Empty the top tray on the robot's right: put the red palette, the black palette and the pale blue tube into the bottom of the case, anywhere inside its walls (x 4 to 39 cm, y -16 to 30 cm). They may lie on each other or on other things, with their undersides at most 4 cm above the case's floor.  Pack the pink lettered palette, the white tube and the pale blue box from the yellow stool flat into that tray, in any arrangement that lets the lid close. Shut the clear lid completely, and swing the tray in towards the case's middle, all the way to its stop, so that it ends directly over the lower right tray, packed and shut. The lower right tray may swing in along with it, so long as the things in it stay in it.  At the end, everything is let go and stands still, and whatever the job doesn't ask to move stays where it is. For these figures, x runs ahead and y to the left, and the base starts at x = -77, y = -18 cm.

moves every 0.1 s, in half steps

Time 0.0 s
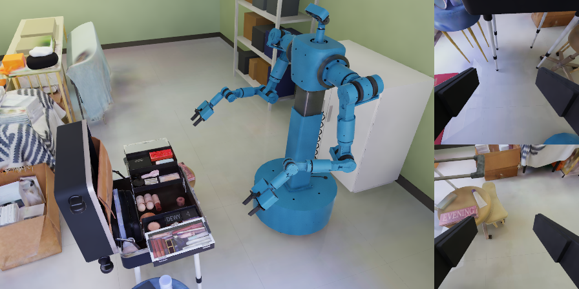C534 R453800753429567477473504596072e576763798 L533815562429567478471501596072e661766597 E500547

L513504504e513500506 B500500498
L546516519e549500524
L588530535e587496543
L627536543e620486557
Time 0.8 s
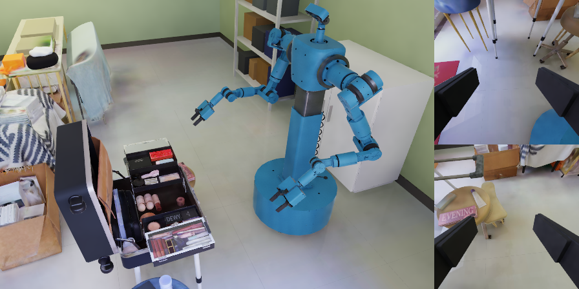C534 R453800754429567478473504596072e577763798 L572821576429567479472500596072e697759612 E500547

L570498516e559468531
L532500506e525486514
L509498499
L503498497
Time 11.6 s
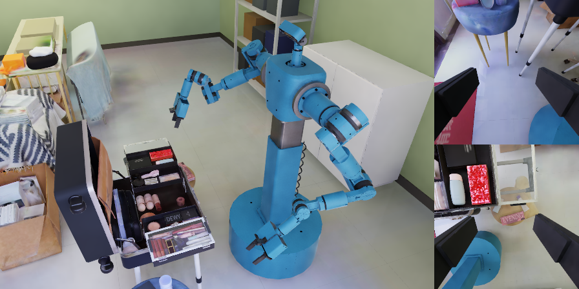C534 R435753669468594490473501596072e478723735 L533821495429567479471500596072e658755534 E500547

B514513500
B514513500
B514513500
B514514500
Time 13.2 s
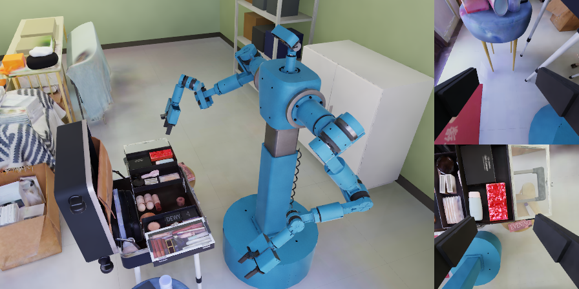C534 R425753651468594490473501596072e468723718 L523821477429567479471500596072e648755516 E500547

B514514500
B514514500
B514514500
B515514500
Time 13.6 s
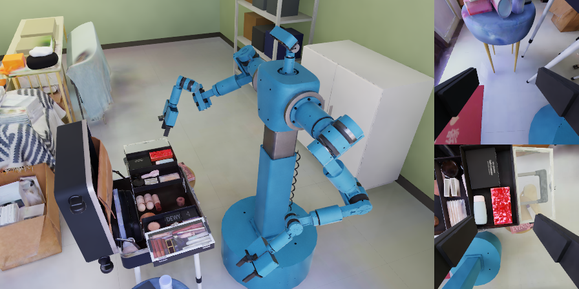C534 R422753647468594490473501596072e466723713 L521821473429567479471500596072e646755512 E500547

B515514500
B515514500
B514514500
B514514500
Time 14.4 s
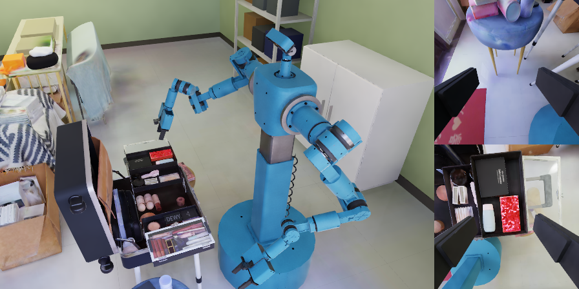C534 R417753638468594490473501596072e461723705 L516821464429567479471500596072e641755503 E500547

B507507500
B504504500
hold
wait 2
R499536504500498500500e519520512
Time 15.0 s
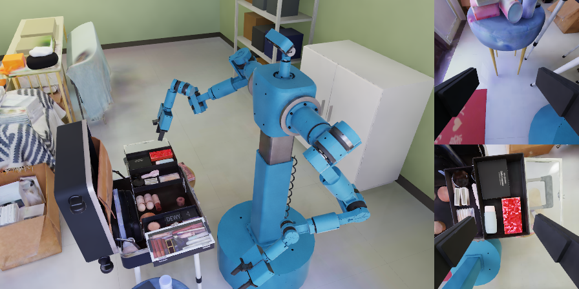C534 R416754636467594490473501596072e462724704 L515821463429567479471500596072e640755502 E500547

R498612518497496501500e561558540
R509668538499494502500e597580563
R518636543504494499500e581558549
R512560523e537524522
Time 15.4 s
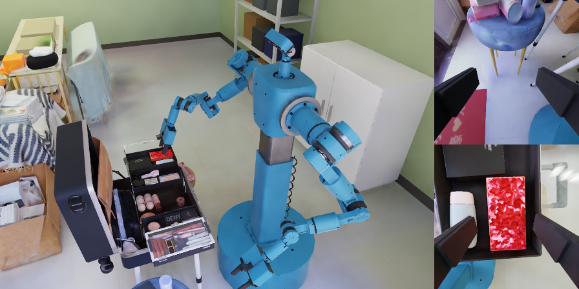C534 R418780643467594489469500595072e475735713 L515821463429567479471500596072e640755502 E500547

R506514506
hold
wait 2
R498506499
R497512497498498499500
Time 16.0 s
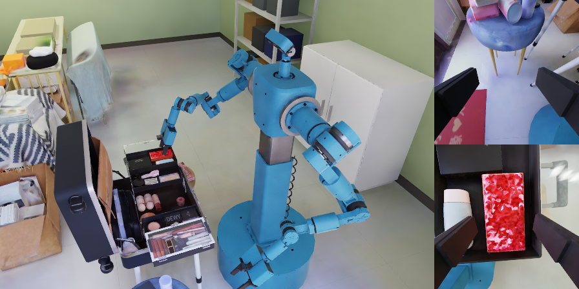C534 R418781643467594489469500595072e477736713 L514821463429567479472500596072e640755501 E500547

R499520497
R500526500
R503528499
R503524499
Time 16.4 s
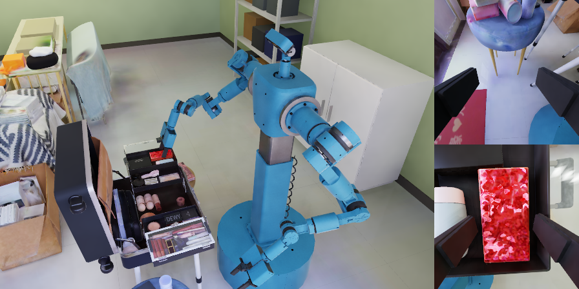C534 R417786643467593488469501595072e478737714 L514821463429567479472500596072e640755501 E500547

R502516501
R501510503
R500504500500500500479
R500500500500500500479
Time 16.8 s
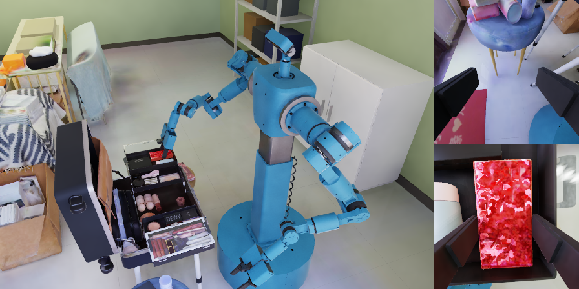C534 R417788643467594488469501595062e479738714 L514821463429567479472500596072e640755501 E500547

R500500500500500500490
R500500500500500500491
R500500500500500500491
R498494499
R497486497
R498454485
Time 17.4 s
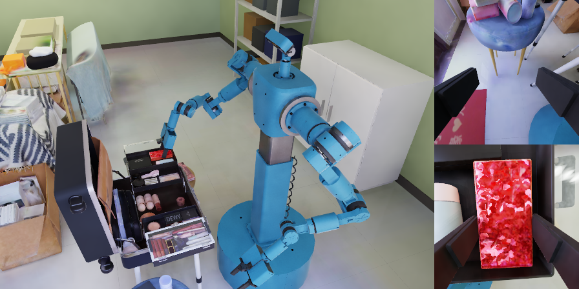C534 R418786643467594489469500595062e478737713 L514821463429567479472500596072e640755501 E500547

R499422470496498499490
R499426443491498495490
R499442424487498494490
R503444417485496493490
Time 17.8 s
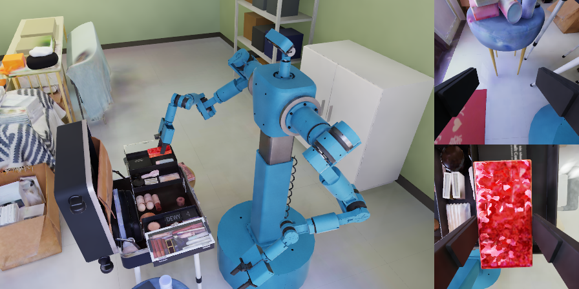C534 R418771630471594481467508594062e469733704 L514821463429567479472500596072e640755501 E500547

R505442418485496493490
R508442414485496493490
R511444418487496494490
R511444418488496492490
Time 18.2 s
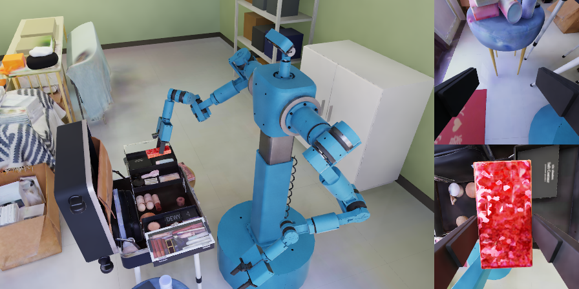C534 R420760612478593471465520592062e463730692 L515821463429567479472500596072e640755501 E500547

R512442416486496491490
R506466454492498498490
R502490488e499502483
R500500500
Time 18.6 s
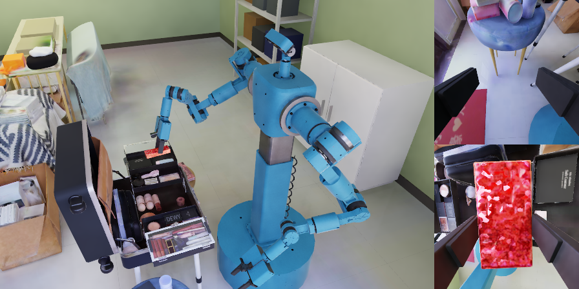C534 R421753603480592467464525590062e460728684 L515821463429567479471500596072e640755502 E500547

hold
hold
hold
R502510488501498498490e501500492
R509536452501490496490e502502475
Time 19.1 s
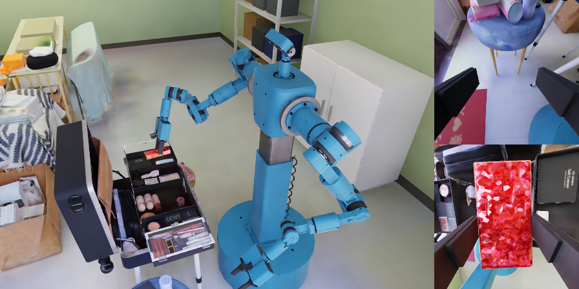C534 R421755601481592466463525590062e460728682 L515821463429567479471500596072e640755502 E500547

R520570412501482496490e504504455
R531602384504474495490e508506435
R539628372505470497490e511506420
R540640374506470502490e516504415
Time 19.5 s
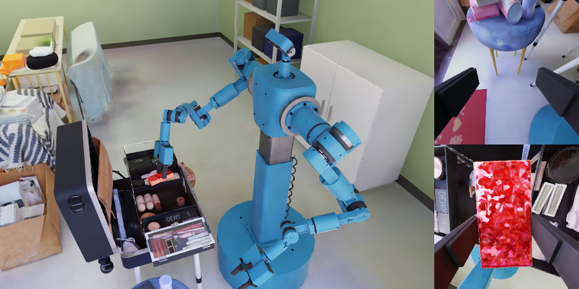C534 R427778576489593465447524581062e462729669 L515821463429567479471500596072e640755501 E500547

R540644387509470505490e520502410
R533632397507472511490e525500409
R525616414506472514490e528500419
R517592438505476516490e528500433
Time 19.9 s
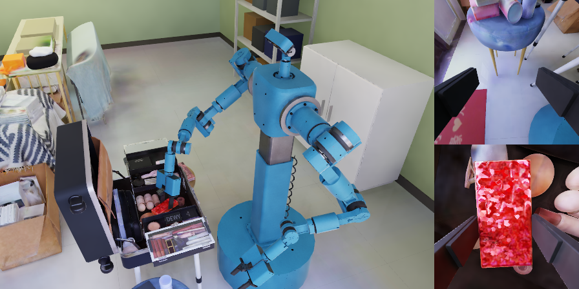C534 R433805555488594467429515569062e467729651 L515821463429567479471500596072e640755501 E500547

R508562456502482513490e521500452
R503536478503488509490e514498471
R501512492e506498489
hold
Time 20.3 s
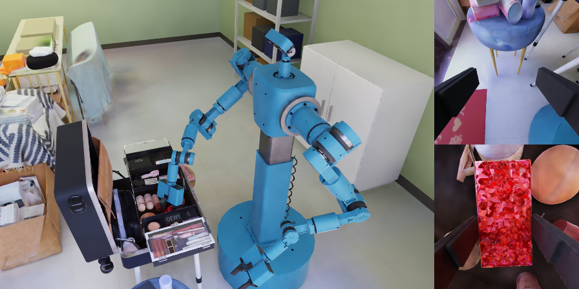C534 R434813551486594468423510564062e470729645 L515821463429567479471500596072e640755501 E500547

hold
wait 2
R501512498
R501524498500502500490
R501528498
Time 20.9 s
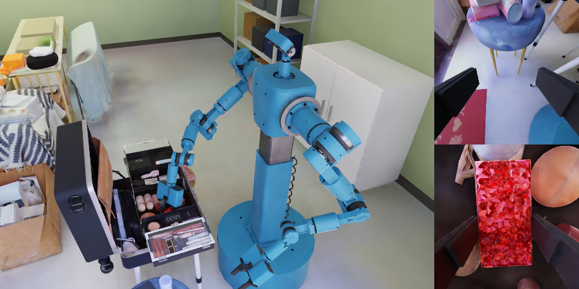C534 R433815550485593468424510564062e471730644 L515821463429567479471500596072e640755501 E500547

R503518499
R502508501
R500508500
R501504498500500500514e491492501
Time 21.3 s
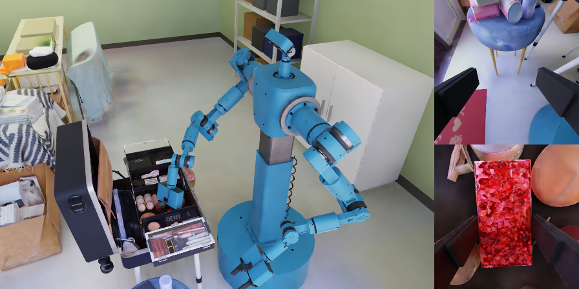C534 R434818550485594468424510564064e472730643 L515821463429567479471500596072e640755501 E500547

R500500500500500500508e491492503
hold
hold
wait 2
R499492502
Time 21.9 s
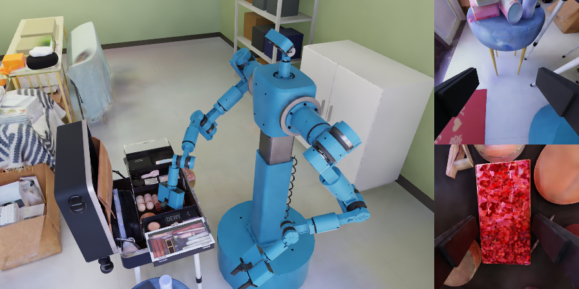C534 R434818550485594468424510564070e471729643 L515821463429567479471500596072e640755501 E500547

R497482503
R496450511498502499500
R496420520497504501500
R495416542499508504500
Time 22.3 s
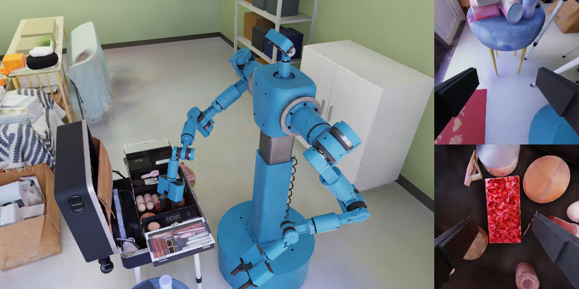C534 R434806553484593468425510566070e466727650 L515821463429567479471500596072e640755501 E500547

R501424555497510503500
R496430564497510501482
R496432566497510501482
R493434569497512503492
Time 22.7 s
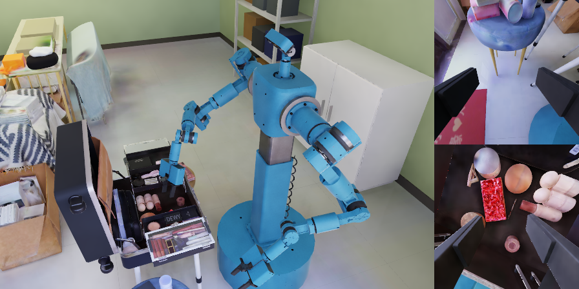C534 R434790567480593468431510571054e461726666 L515821463429567479471500596072e640755502 E500547

R491436575497512503500e495508568
R491440575497510501500e501508563
R491442573497510501500
R492440571497510503500
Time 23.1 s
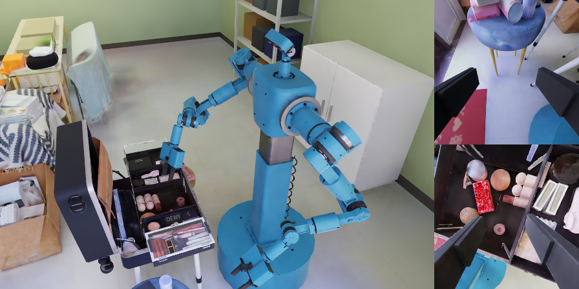C534 R432777583476592468436510576052e459726679 L515821463429567479471500596072e640755502 E500547

R493442573497512503500
R494466544497506501500
R497494510
Re505508497
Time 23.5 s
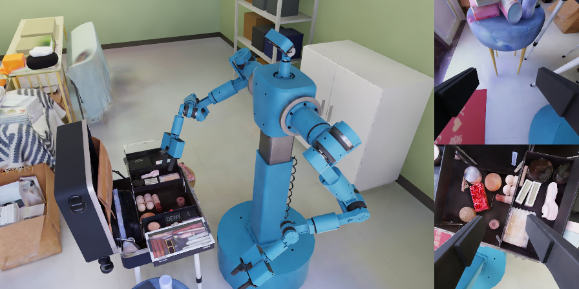C534 R431770591473591467439511579052e459725686 L515821463429567479471500596072e640755501 E500547

hold
hold
hold
hold
R475524574507522498500e518516537
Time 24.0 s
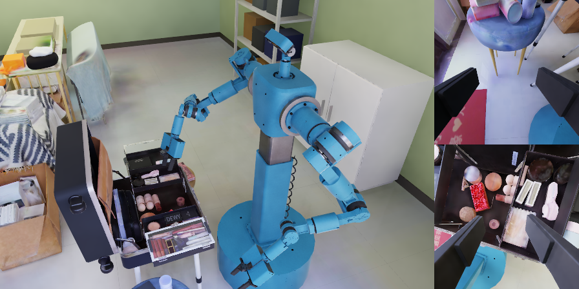C534 R431771593473591469442510581052e461727689 L515821463429567479471500596072e640755501 E500547

R437562719520562496500e550536612
R442566754524568497500e560534628
R481532624511530499500e532514563
R498508525
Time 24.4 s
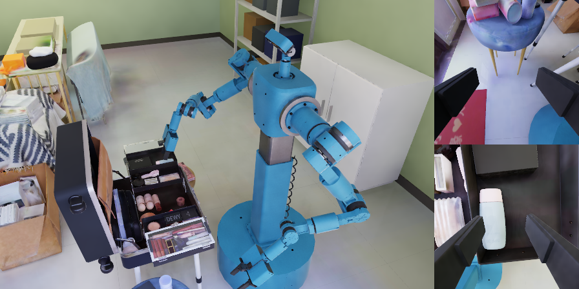C534 R422781630467594490472500596052e469732705 L514821463429567479472500596072e640755501 E500547

hold
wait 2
R501506496500498500500
R502516492500496500500
R501518496
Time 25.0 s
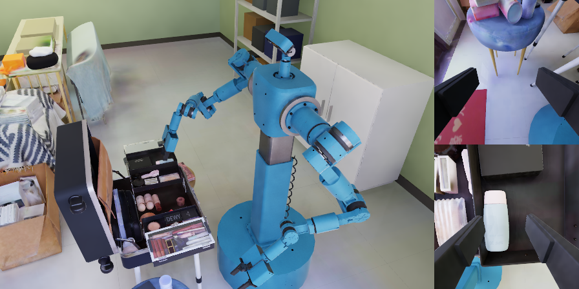C534 R422782628467594489470501595052e469732705 L514821463429567479472500596072e640755501 E500547

R500516500
R500512500
R498508499
R498506499
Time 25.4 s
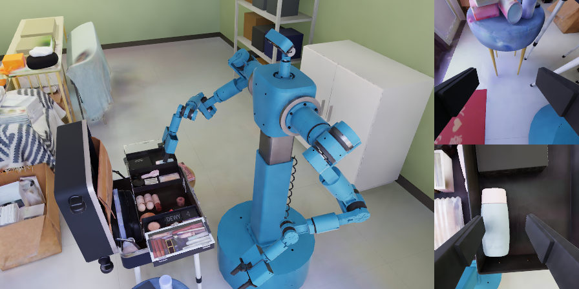C534 R422784628467594489470501595052e469733705 L514821463429567479472500596072e640755501 E500547

R498506499
R497506501
R496504505
R497502510
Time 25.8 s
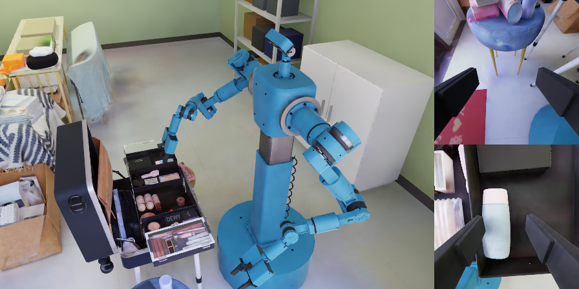C534 R421785627467593488470502595052e470733705 L514821463429567479472500596072e640755501 E500547

R498502514
R495500515
R495500517
R495502517
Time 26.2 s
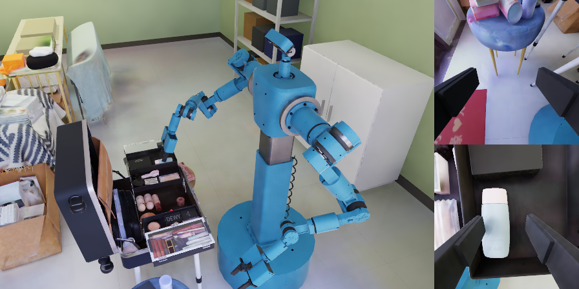C534 R420785630466593488470502595052e470732708 L515821463429567479472500596072e640755501 E500547

R496502513
R498482508
R501462503
R505458485
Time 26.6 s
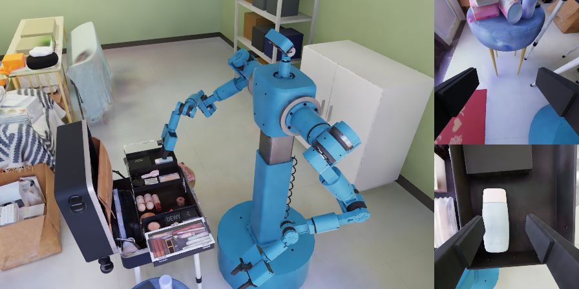C534 R420781632467594489470500595052e469731708 L514821463429567479472500596072e640755501 E500547

R506462468
R503478476
R500496494e503508490
R498504499e505508497
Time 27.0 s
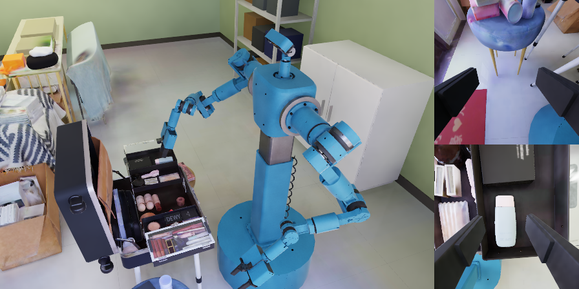C534 R421777629467594489470501595052e467730705 L515821463429567479471500596072e640755501 E500547

R499506497
R500500500
R500500500
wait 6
R502512501
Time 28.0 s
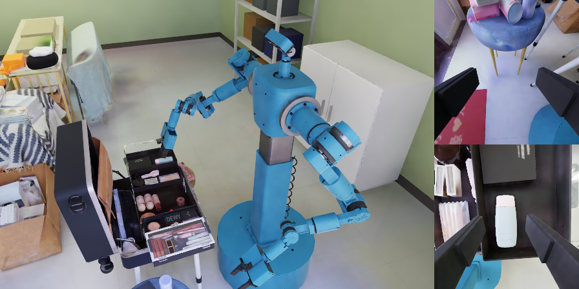C534 R420778628467594488470501595052e468731705 L515821463429567479471500596072e640755501 E500547

R506524502
R507528504500502500500
R505522504
R503522503
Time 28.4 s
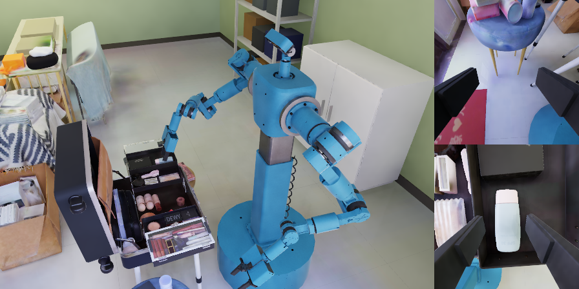C534 R421783628467594488470501595052e470733705 L515821463429567479471500596072e640755501 E500547

R501526503
R501528503
R500526500
R500516500
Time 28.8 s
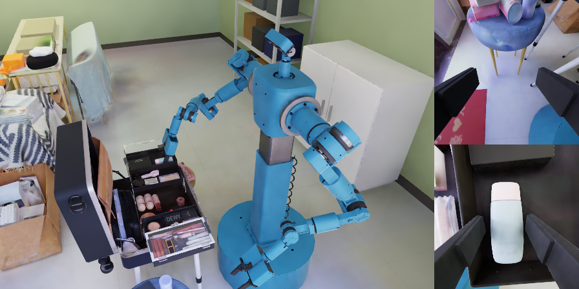C534 R421788629467594488471502596052e472734706 L515821463429567479471500596072e640755501 E500547

R503508499
R500504500499500502477
R500502500499500502477
R502502501500500500488
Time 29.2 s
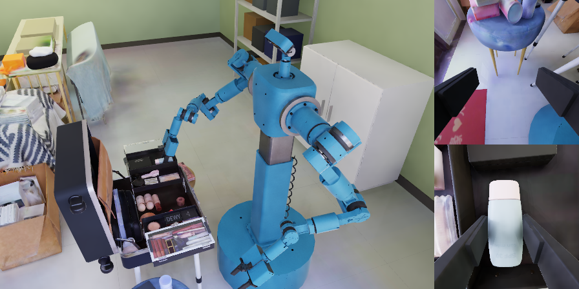C534 R421789629466593488470501596040e472735706 L515821463429567479471500596072e640755501 E500547

R500500500501500498490
R500500500500500500490
R500500500500500500490
R497492501
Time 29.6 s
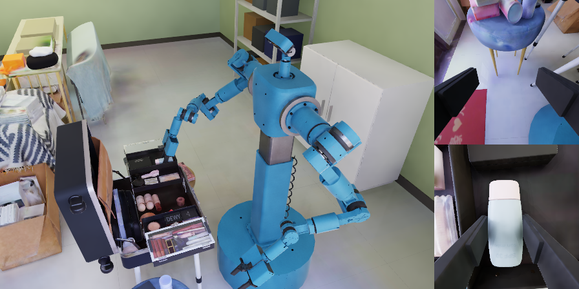C534 R421789629466593488471501596040e472735706 L515821463429567479471500596072e640755501 E500547

R496484499
R497454489499504502490
R498426479497508501490
R504426449494516500490
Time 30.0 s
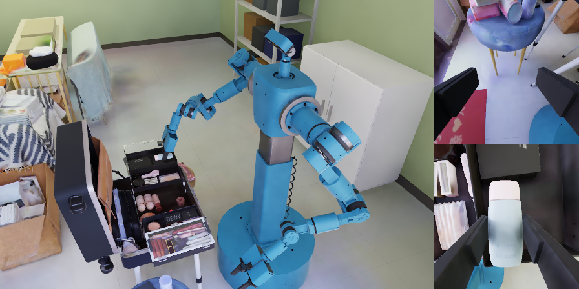C534 R421779626466593490477502597040e468733701 L514821463429567479472500596072e640755501 E500547

R508440427491524501490
R511444418491526503490e483504400
R515446419491526501490e487500395
R516446415492524499490
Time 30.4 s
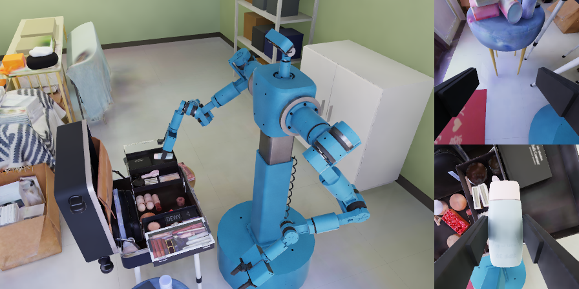C534 R425767610463593492497508600040e464732681 L514821463429567479472500596072e640755501 E500547

R516446417491524501490
R516444417491526501490
R516444417491526501490
R516442417491526501490
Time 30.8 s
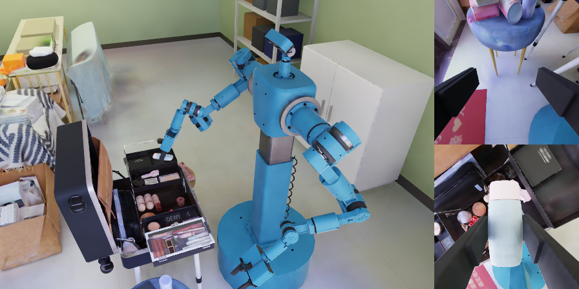C534 R428755593461592494518514597040e463728660 L514821463429567479472500596072e640755501 E500547

R515444419491526501490
R509468452496514501490
R504492487
hold
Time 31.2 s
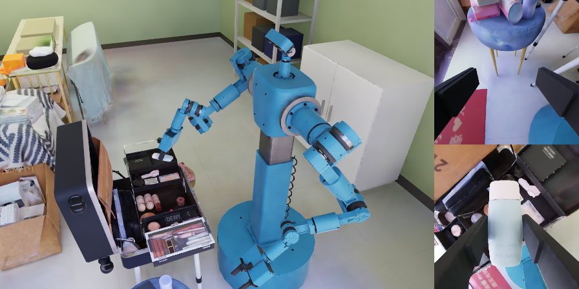C534 R429749584459591495526517595040e463723648 L515821463429567479471500596072e640755501 E500547

hold
hold
R502510494e500502500
R507540479504500495490e506504494
R514578463507500492490e512506483
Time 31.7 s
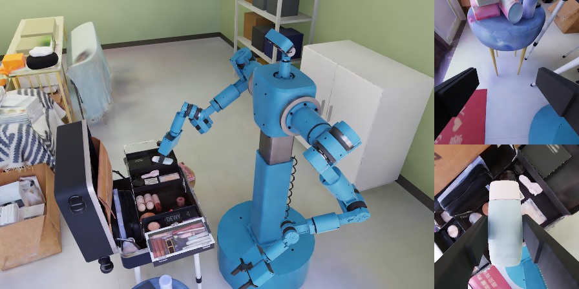C534 R429755581461592496527515595040e464724647 L515821463429567479471500596072e640755501 E500547

R521610454509502490490e518508476
R524634457512504489490e522508471
R524648466513508492490e525508468
R520650477513510494490e528510465
